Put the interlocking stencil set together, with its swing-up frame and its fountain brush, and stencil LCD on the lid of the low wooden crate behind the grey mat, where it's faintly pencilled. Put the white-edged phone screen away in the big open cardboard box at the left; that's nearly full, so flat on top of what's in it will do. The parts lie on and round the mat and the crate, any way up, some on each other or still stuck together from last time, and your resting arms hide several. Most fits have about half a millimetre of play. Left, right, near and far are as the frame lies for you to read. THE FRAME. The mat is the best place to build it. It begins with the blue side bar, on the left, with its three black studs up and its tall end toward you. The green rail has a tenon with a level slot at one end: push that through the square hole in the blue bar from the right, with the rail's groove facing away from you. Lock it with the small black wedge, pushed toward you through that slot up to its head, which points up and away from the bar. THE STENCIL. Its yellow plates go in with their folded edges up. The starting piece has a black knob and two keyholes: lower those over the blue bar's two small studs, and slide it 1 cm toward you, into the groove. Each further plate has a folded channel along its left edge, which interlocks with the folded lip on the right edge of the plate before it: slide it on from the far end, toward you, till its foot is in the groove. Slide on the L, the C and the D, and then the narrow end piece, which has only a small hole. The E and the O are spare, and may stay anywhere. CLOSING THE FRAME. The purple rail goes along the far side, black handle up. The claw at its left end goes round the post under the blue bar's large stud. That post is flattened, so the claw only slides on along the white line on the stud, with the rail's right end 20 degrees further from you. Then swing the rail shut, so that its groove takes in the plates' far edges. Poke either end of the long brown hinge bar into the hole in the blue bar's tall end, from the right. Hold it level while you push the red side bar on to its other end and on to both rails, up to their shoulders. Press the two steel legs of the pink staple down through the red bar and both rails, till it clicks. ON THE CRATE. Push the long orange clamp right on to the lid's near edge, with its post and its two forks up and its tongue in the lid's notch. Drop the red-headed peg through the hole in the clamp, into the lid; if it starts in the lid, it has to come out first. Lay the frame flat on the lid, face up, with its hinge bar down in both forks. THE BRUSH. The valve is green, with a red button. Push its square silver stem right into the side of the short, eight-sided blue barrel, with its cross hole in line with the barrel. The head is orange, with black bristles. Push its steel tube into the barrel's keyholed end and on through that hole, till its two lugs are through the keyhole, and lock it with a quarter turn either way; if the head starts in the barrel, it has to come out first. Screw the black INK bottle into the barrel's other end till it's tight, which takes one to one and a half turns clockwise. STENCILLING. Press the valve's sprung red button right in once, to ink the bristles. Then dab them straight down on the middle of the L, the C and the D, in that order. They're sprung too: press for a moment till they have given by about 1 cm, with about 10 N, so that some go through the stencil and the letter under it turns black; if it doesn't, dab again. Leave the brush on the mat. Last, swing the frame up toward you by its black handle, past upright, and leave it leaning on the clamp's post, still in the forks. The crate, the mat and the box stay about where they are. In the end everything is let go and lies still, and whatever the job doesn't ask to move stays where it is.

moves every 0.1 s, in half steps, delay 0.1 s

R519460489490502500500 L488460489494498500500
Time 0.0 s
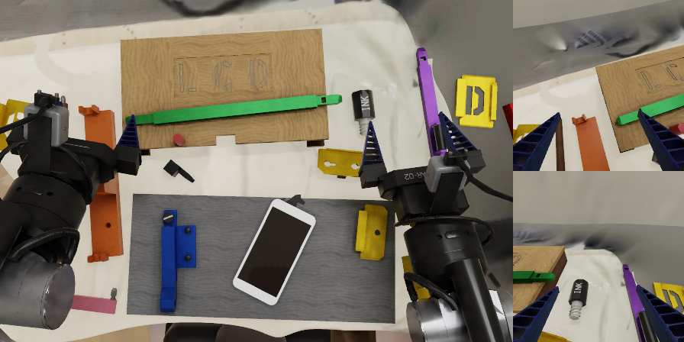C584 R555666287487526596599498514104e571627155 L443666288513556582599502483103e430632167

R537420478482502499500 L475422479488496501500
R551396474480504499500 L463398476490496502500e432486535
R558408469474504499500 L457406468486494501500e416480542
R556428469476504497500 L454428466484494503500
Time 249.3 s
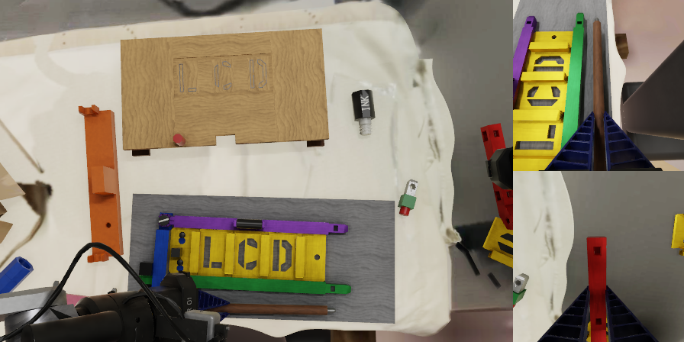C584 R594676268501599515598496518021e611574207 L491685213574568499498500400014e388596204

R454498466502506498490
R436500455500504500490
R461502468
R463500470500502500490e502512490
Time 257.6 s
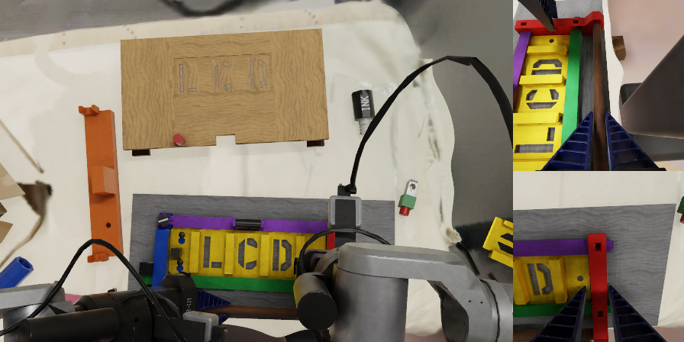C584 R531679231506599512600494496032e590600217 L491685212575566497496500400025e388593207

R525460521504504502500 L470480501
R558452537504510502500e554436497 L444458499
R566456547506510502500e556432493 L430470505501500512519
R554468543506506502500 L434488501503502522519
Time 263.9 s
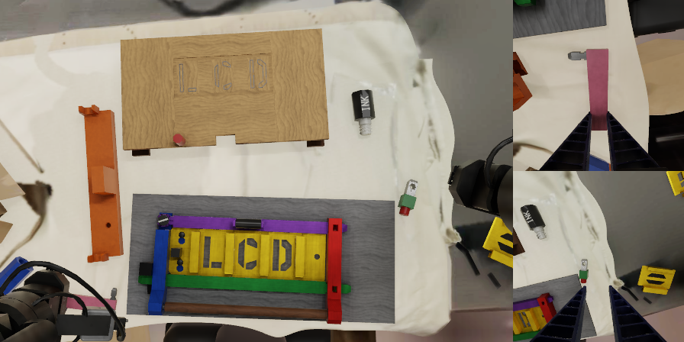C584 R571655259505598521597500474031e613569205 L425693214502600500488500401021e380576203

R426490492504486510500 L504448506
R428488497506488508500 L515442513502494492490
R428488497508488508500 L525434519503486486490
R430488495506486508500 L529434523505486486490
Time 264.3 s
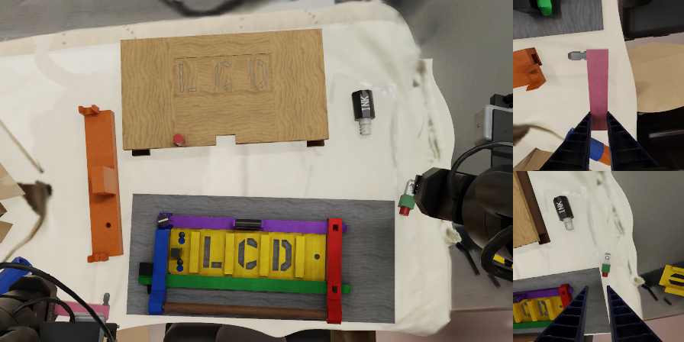C584 R557654258497597524598507483027e611572208 L425682214505600499492500400021e378569200

R430488495506486508500 L529440523507484486490
R428488495508488508500 L531442524505482482490
R430490493506488506500 L531446524505482482490
R430490493506488506500e475532523 L529454525505482484490
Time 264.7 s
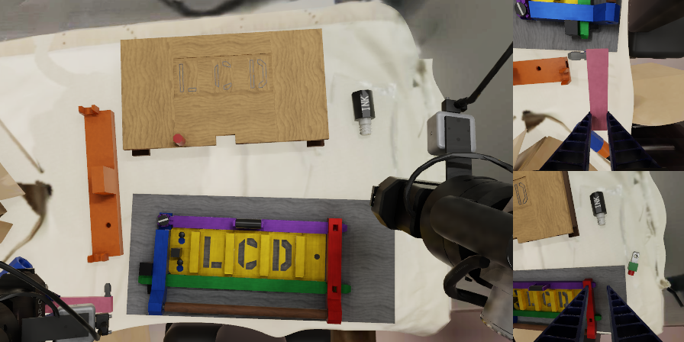C584 R543652257489595528599514492027e608576212 L431670218515599503506502400021e376559196

R428488495508488508500e475532521 L531458522503482482490
R430488493508488508500 L529462525503484484490
R432488495508488506500 L529470523503484484490
R428490493508488508500 L531476524501482482490
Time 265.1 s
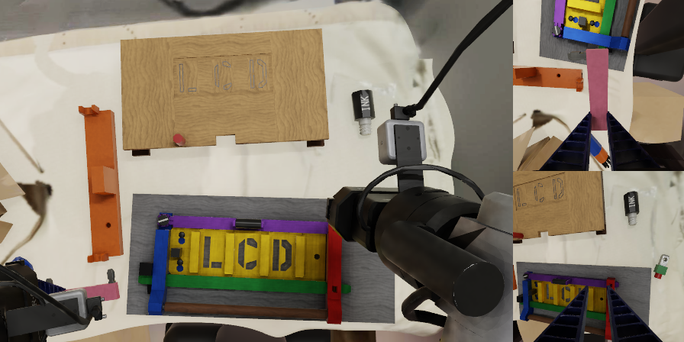C584 R526650256481593532598520503027e601582218 L437662222527596508521502402021e376553192

R430490493508488508500 L527478521501482482490
R432490493508488506500 L525484525501482482490
R430488495508488506500 L527488523499482482490
R430488493508488506500 L525492521499482484490
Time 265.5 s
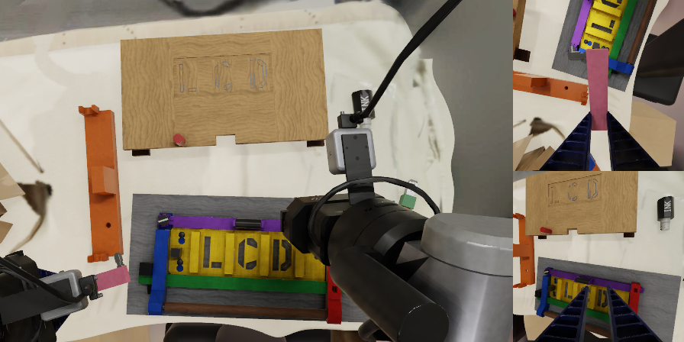C584 R513648255473590535596524511027e595586222 L442659225537592511532498405021e376551191

R432490495508488506500 L527494519499484482490
R430490493508488506500e455530518 L529496519497484482490
R432490495508490506500e455530516 L525498519497484484490
R432490495508490506500 L527498519497484482490
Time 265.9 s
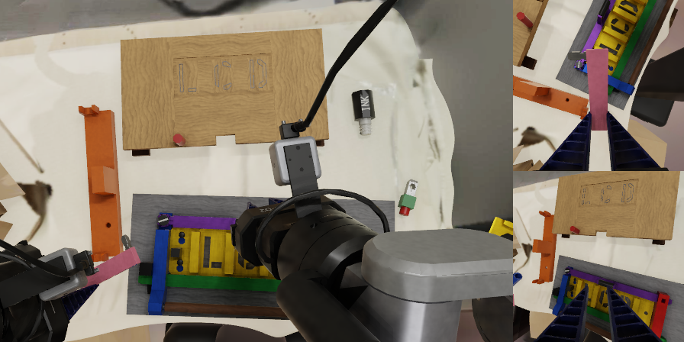C584 R498646254466586537594528521027e586591227 L448658229547587514543491410021e375552191

R432490497510490506500 L527500519495482480490
R434490495510490506500 L525500519495484482490
R464496496504494504500 L529500521493482478490
R490498500 L537498526491478474490
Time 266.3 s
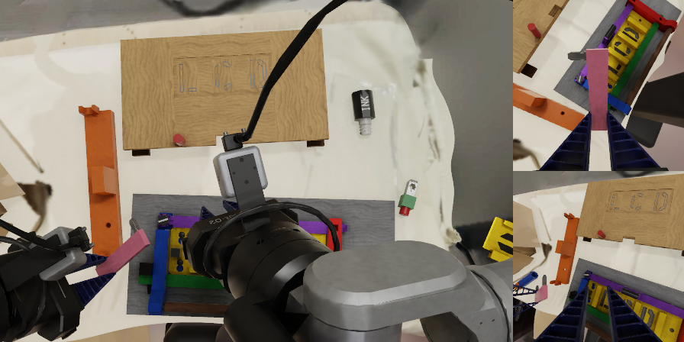C584 R485644253459582540590531529027e577594230 L454657233557580517552481417021e375555192

L537500528491478474490
L539500528491480472490
L537500530489480471490
L535502532487480471490
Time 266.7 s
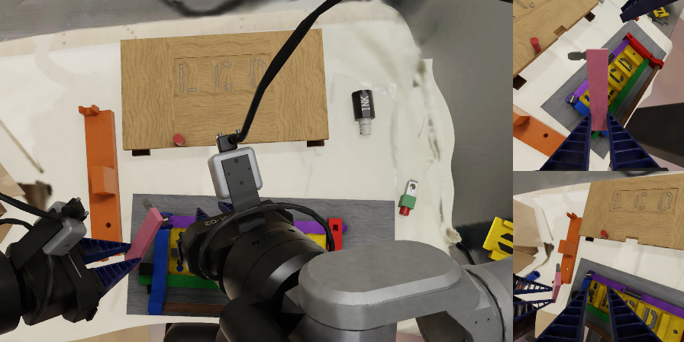C584 R485644252459582540590531530027e577594230 L463657238571567522558461429021e376564194

L535502530485480471490
L535504530485480471490
L537504530485482469490
L537502530485484469490e515588475
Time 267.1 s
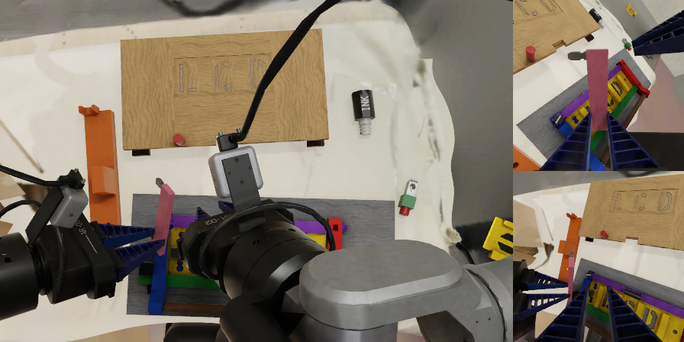C584 R485644253459582540590531530027e577594230 L471658244581552525556440442021e376578192

L531500530487486473490e517580475
L525496527489488477490
L521496523489490481490
L511498513494496490490
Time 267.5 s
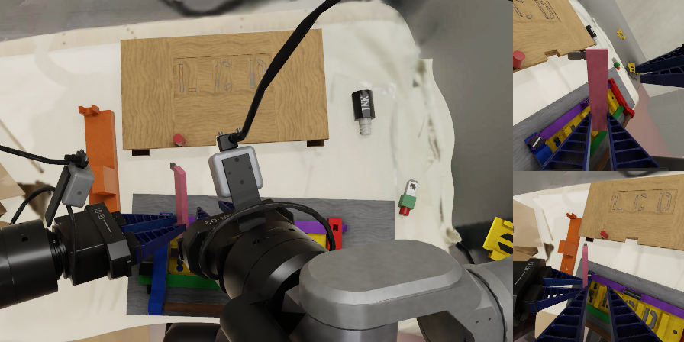C584 R485644253459582540590531530027e577594230 L477658248587542527550428452021e379590188

L510496510496496492490
L511494513496496490490e513530487
L514494511494496490490e515534487
L509496512494496490490
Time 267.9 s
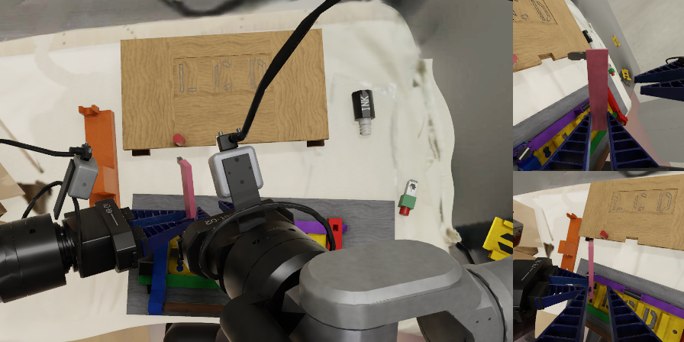C584 R485644253459582540590531530027e577594230 L479657249589536528545422456021e382596187

L509494512496496490490
L511496513496496490490
L508496508496498494490
L502498506
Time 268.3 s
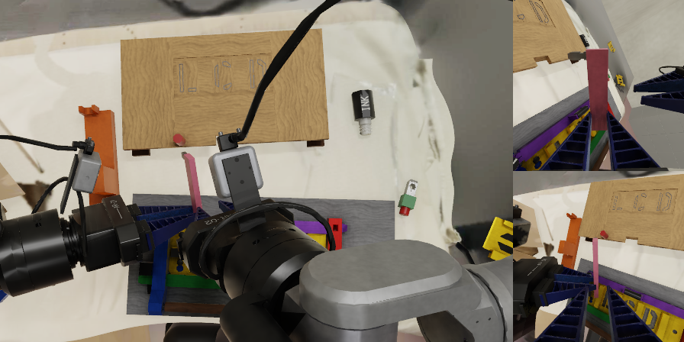C584 R485644253459582540590531530027e577594230 L482657251591531529541418460021e384600186

L500496504
L500496504
L500496504
L502496504
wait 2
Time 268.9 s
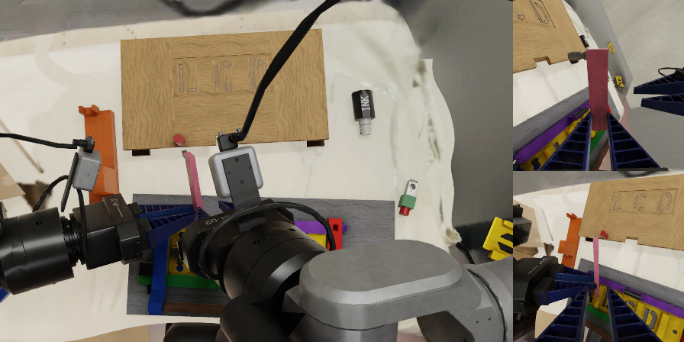C584 R485644253459582540590531530027e576595230 L482656251591531529541418461021e384600187

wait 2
R492514506
R485526513
R486528509
R490522506
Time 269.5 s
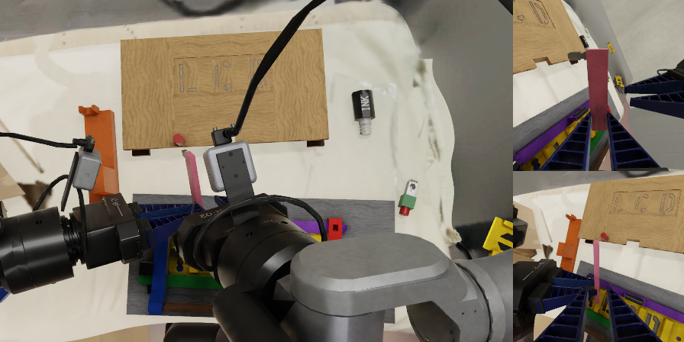C584 R483647255459582540590531530027e575595230 L482656251591531529541418461021e384600187

R490520504
R490518504
R492516504
R492514504
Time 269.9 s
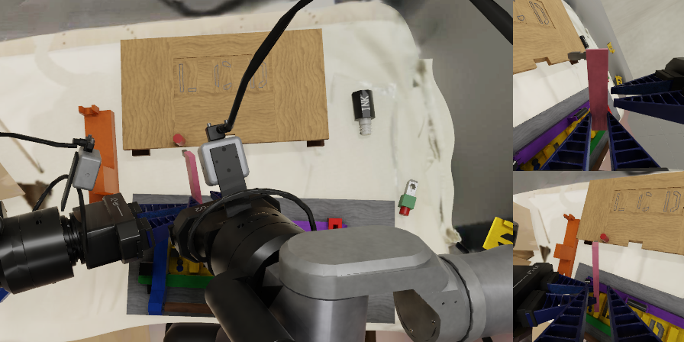C584 R481651256459582540590531529027e574597229 L482656251591531529541418461021e384600187

R494512502
R494512502
R492512502
R494508500498500500474
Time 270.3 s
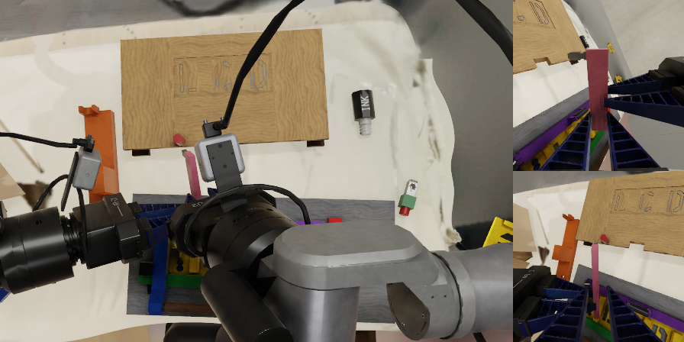C584 R480653257459582540590531529027e573598229 L482656251591531529541418461021e384600187

R498504498498500500474
R498502498500500500488
R500502498500500500493
R500502498500500500493
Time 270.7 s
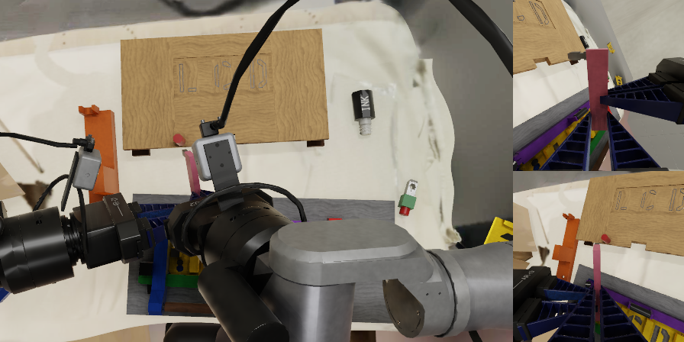C584 R480653257459582540590531529008e573598229 L482656252591531529541418461021e384600187

R500502498500500500493
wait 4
L500500498500500500514
L500500498500500500514
L500500500500500500511
R500496502
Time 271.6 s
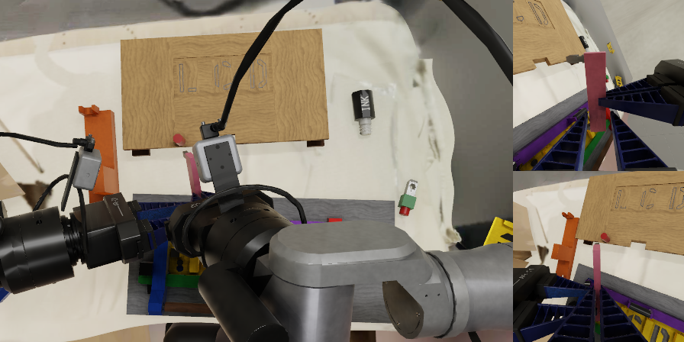C584 R480654257459582539590531529008e573598229 L482656251591531529541418461032e384600187

hold
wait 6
L472490491
L445482481
L451486484
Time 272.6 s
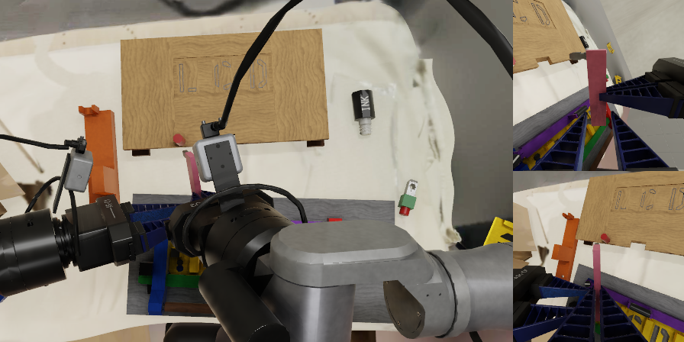C584 R480653257459582540590531529008e573598229 L478655250591531529541417461033e383598186

L460494496491500512507e482464497
L460496504481502523507e477440527
R527508487492504494493 L467494514483504523500
R553516475485508487493 L481496513485504519500
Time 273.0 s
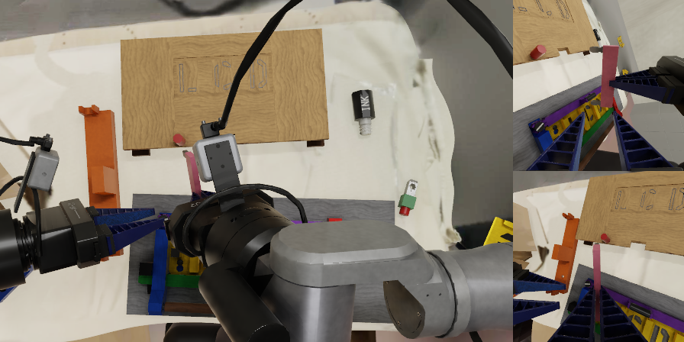C584 R481654256460583539591531528008e573598229 L468654250587543525549419469039e378589186

R561518473483508487493 L486500509485504519500
R559518471483508487493 L483498511487504519500
R563518471483510485493 L483496511487502519500
R561516471485508485493 L483496511487502519500
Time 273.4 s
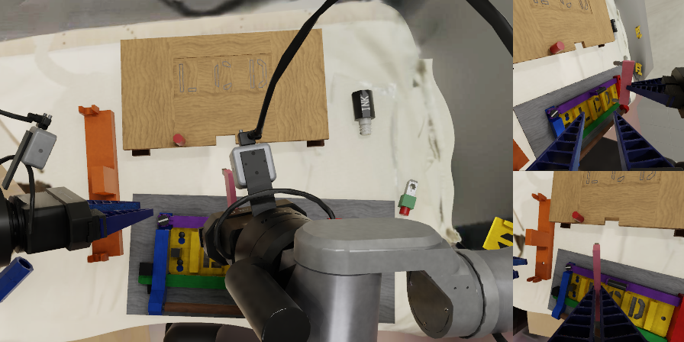C584 R494657251471591530595524519008e578596228 L464654252580558518560423478039e377580194

R561518473485508485493 L485496511487504519500
R561518471483510485493e521502487 L483498513485502519500
R561518471485510487493 L481498513487500519500
R562518469485510487493 L481498513487500521500
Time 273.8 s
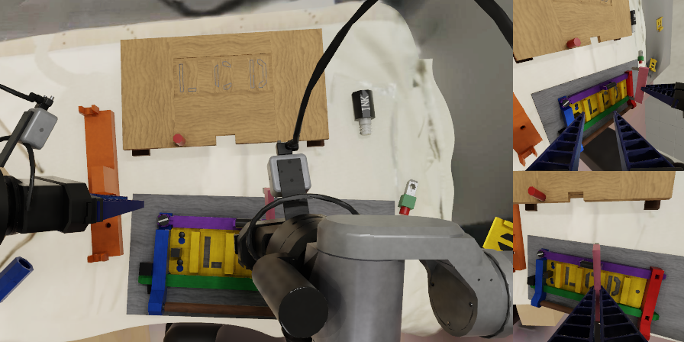C584 R507661245482596520598516511008e582595227 L460654254571570510571431486039e379574201

R564520469483510483493 L481498513487502521500
R561518471485510483493 L483498515487502519500
R563520471485510485493e522480497 L483500513487500519500
R566522467485510483493e524476497 L483500513489500521500
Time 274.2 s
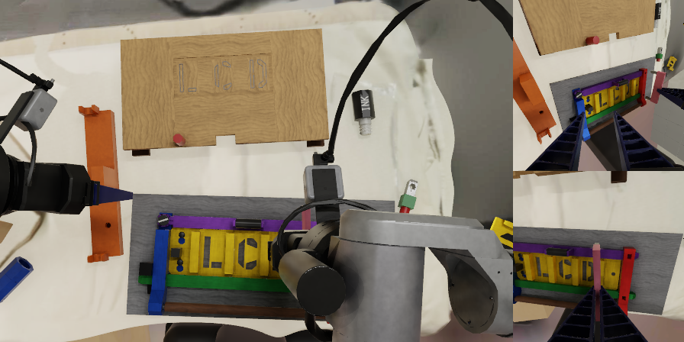C584 R521665237495600508600504502008e586594224 L456654257558582501582442494039e382572209

R563518473487510483493 L483498513489500521500
R543538482490506490493 L479502517485498525500
R527558489494504494493 L473508519482498531500
R512540491496502496493 L473514521482498531500
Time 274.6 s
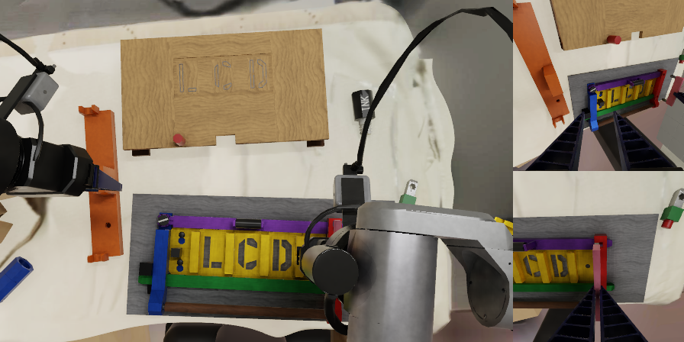C584 R530670234504600502600497497008e589592223 L451655259544590493590456501039e387571215

R502514494e498492506 L473520521484498531500
Re500484510 L471536521484496533500
L475544517487496529500
L481536511491498520500
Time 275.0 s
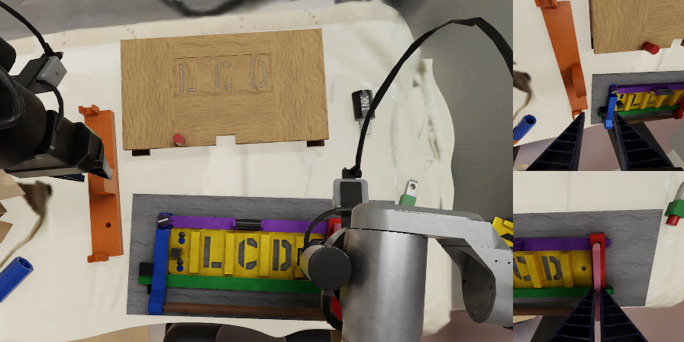C584 R531673233505600501600495497008e589592224 L446661262522596482597479507039e397573226

L486528509493498516500
L490526510495498514500
L492522508496500510500e525522511
L492518506498500508500e520520509
